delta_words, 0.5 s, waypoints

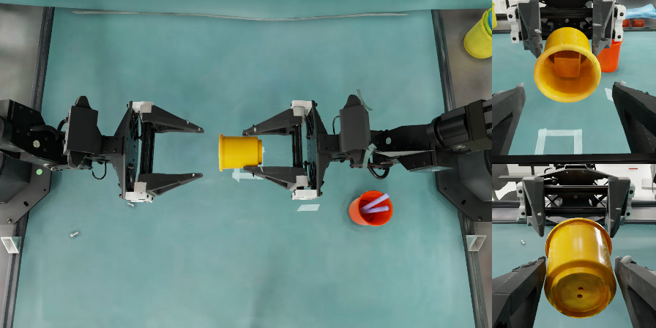R 15 518 134, -100 -1 -1, -1 0 100, 49. L -80 517 132, 100 4 0, 0 0 -100, 66. Camera 668, 1 98 21, 100 -1 0

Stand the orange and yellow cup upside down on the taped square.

R right 46 down 23 away 46 cw 6 tipright 1 close 13 L left 77 up 18 near 2 tipleft 11 open 1
